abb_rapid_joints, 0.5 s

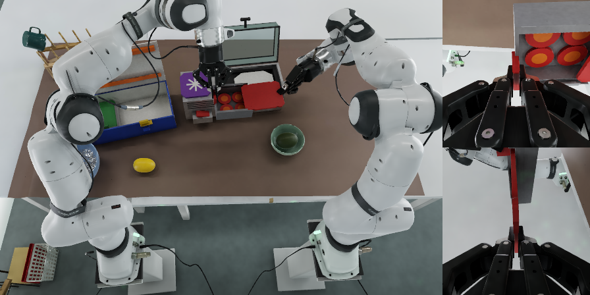R joints -1 20 -3 -105 60 57 -42, 419 -192 275, -64 76 -4, -2 -7 -100, 7. L joints 12 32 -69 -77 3 73 -59, 396 35 300, -51 -6 -86, 8 -100 2, 9. Camera -230 27 1163, 44 -1 -90, -2 -100 0
T_ROB_R: MoveAbsJ [-1.5,19.8,-2.8,-105.3,59.9,57.2,-42.4], vmax, fine, tool0;
T_ROB_R: g_MoveTo 6.9;
T_ROB_L: MoveAbsJ [11.7,31.7,-69.2,-76.9,3.4,73.5,-58.7], vmax, fine, tool0;
T_ROB_L: g_MoveTo 9.2;

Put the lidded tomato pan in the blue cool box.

T_ROB_R: MoveAbsJ [-0.5,18.4,-2.5,-107.1,60.3,59.3,-41.9], vmax, fine, tool0;
T_ROB_R: g_MoveTo 0.0;
T_ROB_L: MoveAbsJ [11.7,31.9,-69.4,-76.9,3.4,73.7,-58.7], vmax, fine, tool0;
T_ROB_L: g_MoveTo 0.0;
